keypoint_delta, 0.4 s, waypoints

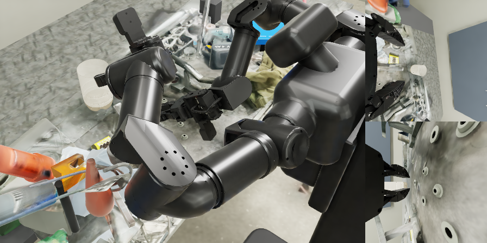R -84 961 1029, -69 56 45, -54 0 -84, 36. L -179 646 853, -54 59 60, 74 0 67, 105. Camera 1005, 0 70 72, 100 0 0

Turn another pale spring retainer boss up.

R497527503502500505497500498
